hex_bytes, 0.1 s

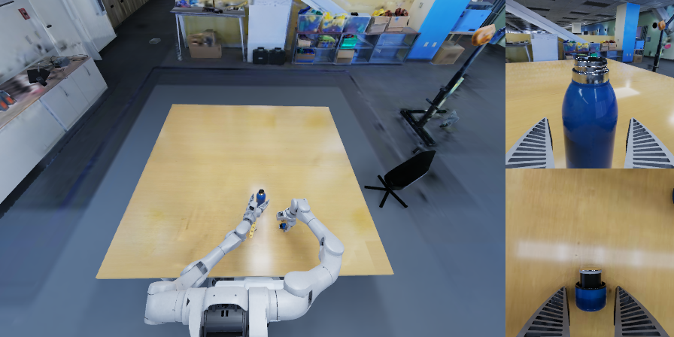R 253 1375 626, -11 99 5, -10 -6 99, 66. L 87 1255 779, 38 27 88, 92 -1 -39, 108. Camera 1401, 2 77 64, 100 -2 0

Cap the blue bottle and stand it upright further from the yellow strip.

800800800800800800C108008008008008008006E5
